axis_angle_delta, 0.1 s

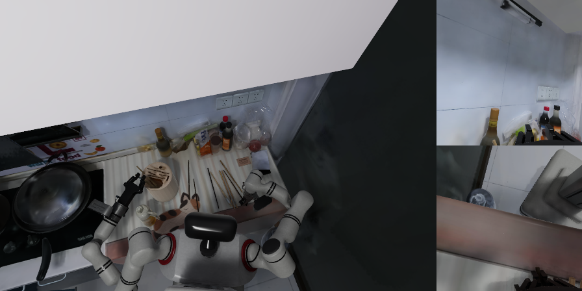R 288 -173 9, -4 -2 -100, -58 82 1, 6. L 281 337 295, 94 -34 1, -33 -93 15, 25. Camera -86 -19 1251, 51 2 -86, 8 -100 2

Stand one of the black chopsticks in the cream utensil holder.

right position: 0.0 0.4 1.9; rotation: 0.55 0.54 -0.64 0.8; gripper: 0.0
left position: -0.5 1.0 1.5; rotation: 0.75 0.05 -0.66 4.6; gripper: 2.6
